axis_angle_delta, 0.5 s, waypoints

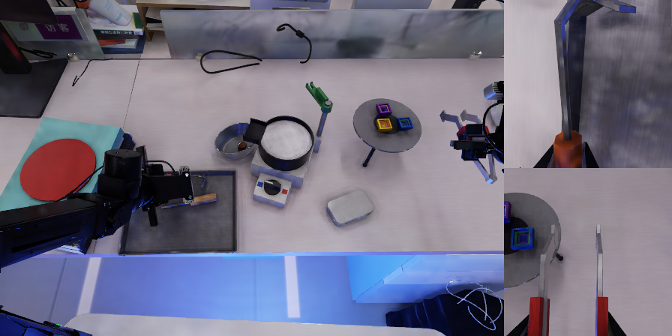R 382 -383 209, 68 3 -73, 5 -100 1, 44. L 371 223 33, 67 -18 -72, -74 -14 -66, 16. Camera -2 9 722, 51 2 -86, 4 -100 0

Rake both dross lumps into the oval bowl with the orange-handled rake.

right position: 0.0 0.0 0.0; rotation: 0.21 0.64 0.74 0.4; gripper: 4.1
left position: -0.1 0.1 -0.4; rotation: -0.42 0.76 0.49 0.5; gripper: 2.8
